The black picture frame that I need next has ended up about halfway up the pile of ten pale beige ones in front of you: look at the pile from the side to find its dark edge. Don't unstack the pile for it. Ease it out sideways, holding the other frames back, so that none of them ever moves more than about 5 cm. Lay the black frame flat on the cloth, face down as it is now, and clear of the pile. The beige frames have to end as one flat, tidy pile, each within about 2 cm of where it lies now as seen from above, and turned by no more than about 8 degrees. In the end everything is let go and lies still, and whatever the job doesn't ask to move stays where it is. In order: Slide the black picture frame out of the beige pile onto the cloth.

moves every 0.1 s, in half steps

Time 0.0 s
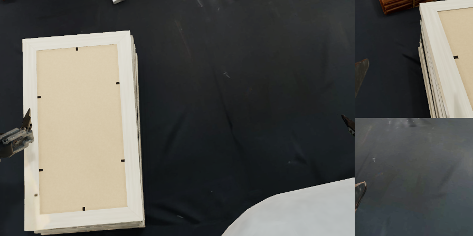C575 R585742322460558571588502547102e643649198 L419740321503555584600501496101e443683173

R480508498513490494500 L495504495498502491500
R460514496525478488500 L492510488496502481500
R441530489536468484488 L477516481491502472500
R429534490545462480488 L477522479488502465500
R423544485545462478484 L471522480488502467500
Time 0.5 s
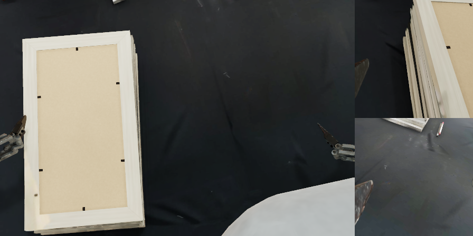C575 R571747320447541575570472565090e640658202 L418743317519557580597477493101e437681176

R423540489547462480490 L477524479488502465500e449484521
R420540491547460480486 L479526480488502465500e444482524
R420540493547462478490 L486532479486504465500
R418540494548462481486 L491532482487504463500
R415540496548460481490e471564568 L489528484489504463500
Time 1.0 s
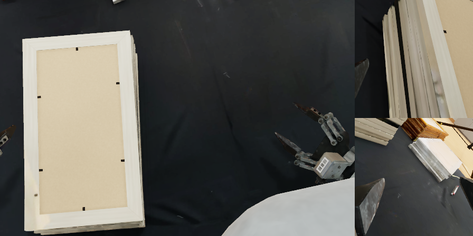C575 R552755317428522566538434564073e631674209 L416748313539555574585448493101e427679182

R415540498548462481486e480556584 L493530484489504463500e449482541
R409540495548460481490 L495532485487502463500e449480545
R400542493548460481485 L501536484484504464500
R397540497548460481489e467544606 L507536487486504465500
R391540497548462485484e464538613 L507534493487502463500
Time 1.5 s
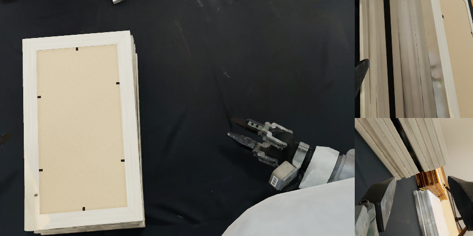C575 R524765316409510540502404529049e622689233 L418754309562543566560420496101e416677196

R387542495546462484489 L509534494487502463500e473500576
R391540495537470489487 L513534496488502467500e477498579
R402530502529476495491 L513536494487504471500
R422526501518484499491 L513528498490502476500
R438522504510492500495 L512526502491502482500
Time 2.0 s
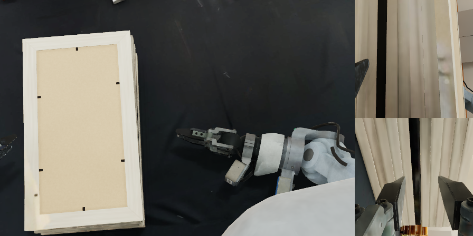C575 R501772315403507521493400501033e607696251 L423759308573530561537407501101e414679213

R457518500504496501500 L508518500494502487500
R469510500 L506512503496500491500e494496540
R487508504 L500510500e490492520
R496502501 L502510492
L498502498
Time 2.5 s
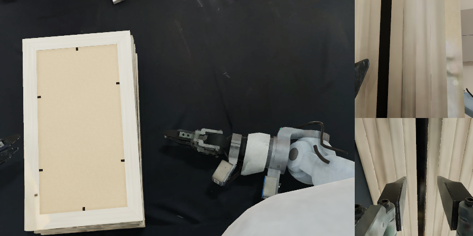C575 R494775315402506520494400499031e601698254 L424762309576526560530405504101e413679221

Re500498510
Re500498510
hold
hold
R501500504
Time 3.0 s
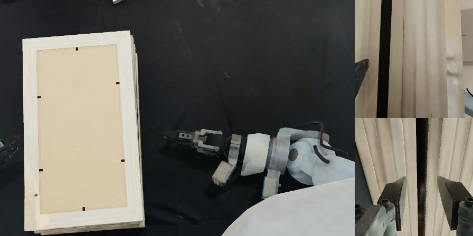C575 R494775315402506520494400499031e601698255 L424762309576527560530405504101e413679221

hold
hold
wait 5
R483500503 L511502506
R464500505502502502500 L520502512
R450498505 L530500516500502498500
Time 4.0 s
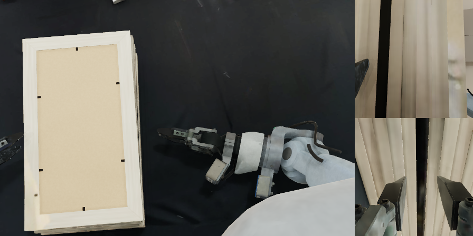C575 R491775316402506521494400499031e599698256 L426762310576527559531405505101e414679220

R451500503500502500500 L531500518500504498500e498498510
R463502503 L525500517e494494511
R469498502 L523502508
R479500504 L514502503
R485500501 L510500502
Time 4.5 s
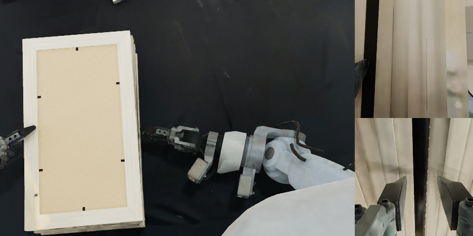C575 R482775317403505522494400499031e593700257 L432763313577527558530405504101e413679221

R492502500 L508502502e494494509
R492500498 L512504500e492492509
R492498498e506498509 L519510496
R493498497e508496510 L523508496
R493498495 L527506497
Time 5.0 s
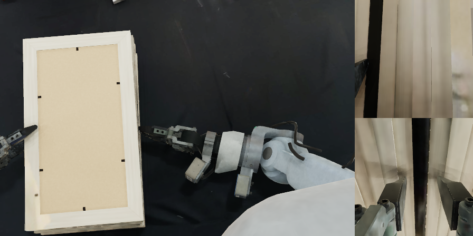C575 R481775317403505522494400499031e593699258 L432764313576527559531405505102e412678221

R493498497 L531506496
R491496496 L535506497e499500506
R489494496 L537506497501506496500e498498508
R489494496 L542508494500508498500
R489494494 L542508496
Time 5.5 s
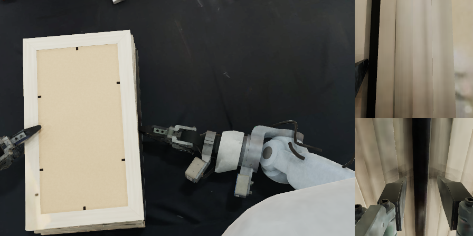C575 R481775317403506522493400499031e593699258 L434764314576527560531405504102e411677221

R491494494 L540508495
R500500500 L500500500500500500500
L500500500
L492500498
R497500495 L492500498
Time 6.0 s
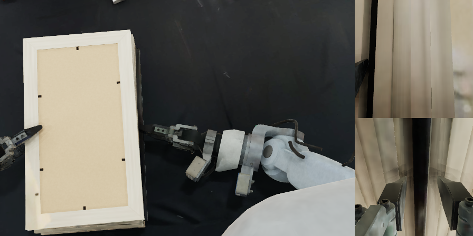C575 R481775318403506522494400499031e593699259 L434764314576527560531405504102e411677221

R497500495 L494502499
R496500497
R496500497
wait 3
R496498497500502500500 L504496501498502498500
R497498495 L506492499498506498500
R495496495 L508494500
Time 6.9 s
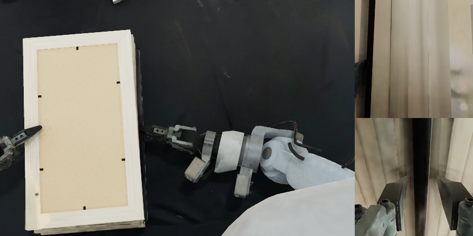C575 R481775317403506523494400499031e593699258 L434763313577527558530405503102e411676222

R494496497 L510502500
R493494497 L516504499
R491494496 L520504500e494494501
R491494496 L525502499e491492502
R491494496 L531504496
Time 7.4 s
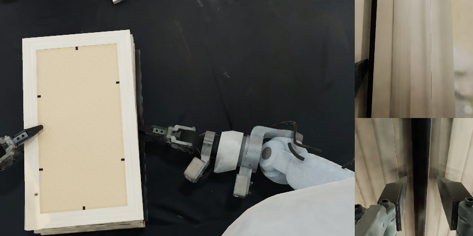C575 R481775317403506523493400499031e593699258 L434764314576527559531405504102e410675222

R491494496e507498507 L535502497
R493494497e506496509 L539502497
R491494494 L535502497
R493494495 L531502496
R495496495 L513496496
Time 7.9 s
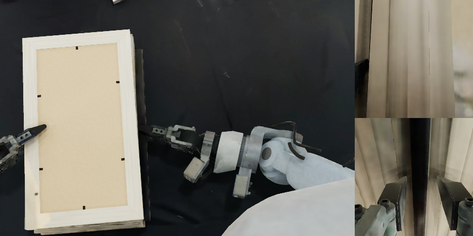C575 R481775317403506523493400499031e594699259 L436764314576528559532405504102e409675221

R499498496 L496490497
R501500496 L470490496
R502500498 L446494496e498494544
R502500498500500500490 L432468491500502508500e466460510
R502500500500500500490 L438440486501510516500
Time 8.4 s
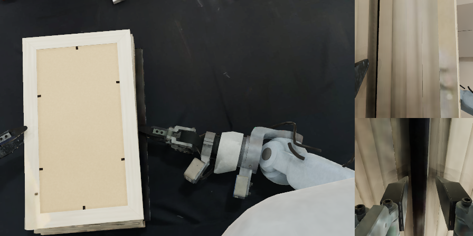C575 R481775317403506523494400499025e594699259 L426759312577529556534406503102e405669224

R502500500500500500473 L464396487507520526491
R502500500500500500478 L495376493510526531491
R500496500500500500486 L540384502515538539486
R500496500500500500486 L574416506515544550490
R500496500500500502486e506496511 L599440513517548550487
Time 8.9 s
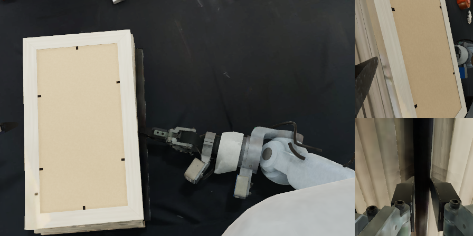C575 R481775317403507523493400499015e594699259 L427738310574556537565427481085e391644213

R500496500e506496511 L605460514516548552491
L611476515516546552488
R500496502 L612482513519546550492
R500496502 L612490511517546550490
R500496500 L612494509515546552493e489456591
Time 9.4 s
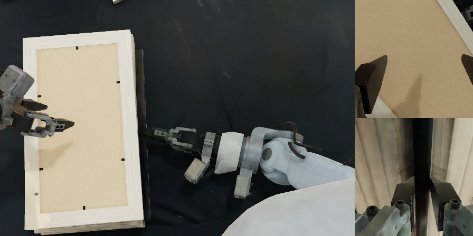C575 R481775317403506522493400499015e595699261 L450736314550584522577468445070e390638220

R500496500 L612498511515548552491
R500496502 L600512507516552564494e510364703
R500496502 L607520502518558577494e554330769
R500496500 L598526496520564587500e617316814
R500496500 L571542493522568598495e686326827
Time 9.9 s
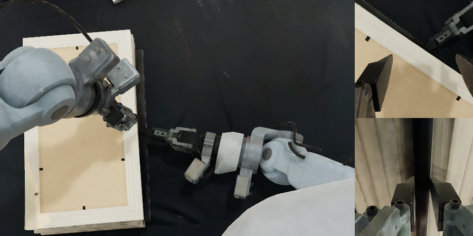C575 R481775317403506522493400499015e595698261 L479739319523595520560502420060e399622260

R500496502 L540556493524566600500e754360801
R500496502 L515570497521556583500e762432717
R500496500 L515580499517546562500e738500639
R500496500e508496510 L509572498509530538500
R500496502e508496512 L501564496505518525500
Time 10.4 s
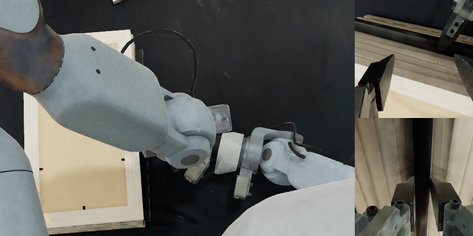C575 R481775317403506523493400499015e595698261 L486755319480592534514537408058e448612304

L494548497503510517500e566538517
R500496500 L497534495500506510500e547524511
R500496502 L494516501
R500496502 L498506500
R500496500
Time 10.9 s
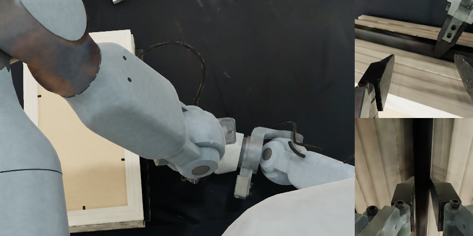C575 R481775317403506522493400499015e595698262 L485761319476590535508538408058e457618306

R500496500
R500496502
R500496502
R500496502
R500496502
R500496500
L494510499
R500498502 L488520498502500502500
L480526496
L478526496499498504500
L476518497
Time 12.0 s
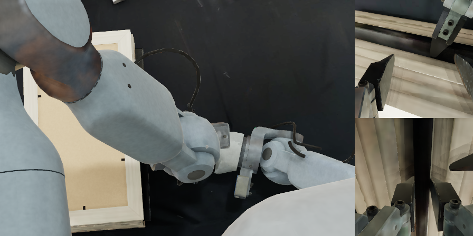C575 R481775317403506522493400499015e595698262 L482765318474590536508539408058e457621306

L476514497
L480510498
R500500502 L484506499
R508500502 L490502500
R516502503 L488500498
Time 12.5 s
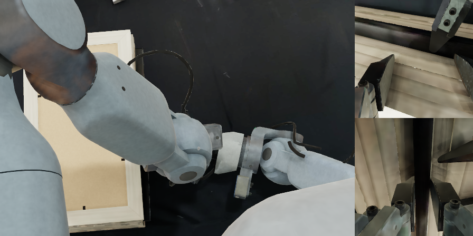C575 R481775317403506522494400499015e595698262 L479767318474590536508539408058e456622305

R522502502 L486500497
R526502503 L482500497
R527502505 L482502497
R527502505 L483502495
R529502506e523492508 L480502496
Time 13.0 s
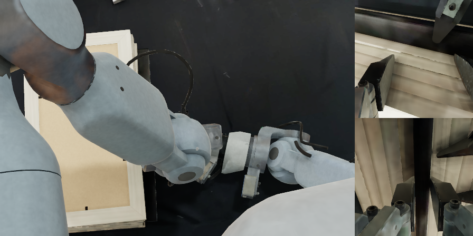C575 R485775316403506522494400499015e597697263 L480767318475590536508539408058e456622305

R529502508e523492508 L480502496
R529502508 L482500497
R529502510 L482500497
R531502510 L482500497
R531502510 L483502495
